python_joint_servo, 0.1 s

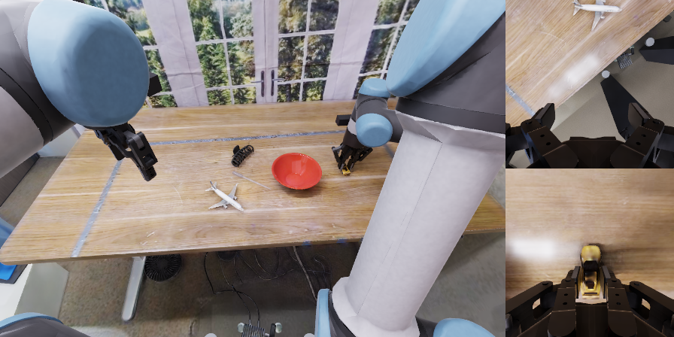R joints -201 -67 112 -136 -90 -21, 556 -322 31, 1 0 -100, 0 -100 0, 23. L joints -204 -117 115 -89 -91 17, 330 243 308, 0 -2 -100, -66 -75 1, 85. Camera 0 46 623, 69 -5 -72, -8 -100 -1
right.servo_j([-3.515, -1.168, 1.959, -2.369, -1.570, -0.371])
right.gripper.move(0.023)
left.servo_j([-3.565, -2.037, 2.013, -1.555, -1.586, 0.297])
left.gripper.move(0.085)

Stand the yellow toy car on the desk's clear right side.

right.servo_j([-3.513, -1.158, 1.958, -2.370, -1.572, -0.368])
right.gripper.move(0.048)
